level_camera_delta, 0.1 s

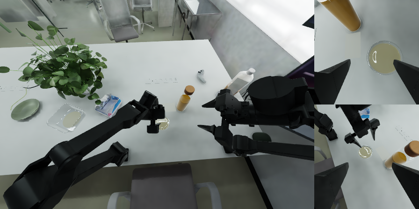R 180 338 128, -60 76 26, 39 -1 92, 86. L 10 517 196, 50 83 25, 2 28 -96, 86. Camera 603, 0 88 47, 100 0 0

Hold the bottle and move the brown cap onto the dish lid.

R498506572502525503501 L500500500500500500499
